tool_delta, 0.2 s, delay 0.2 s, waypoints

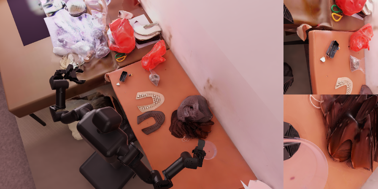R 456 1721 378, 22 82 52, 96 -10 -25, 5. L -495 1567 966, 77 57 27, 32 2 -95, 94. Camera 1754, 0 89 45, 100 0 0

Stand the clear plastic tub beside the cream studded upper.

R513512481500501501495
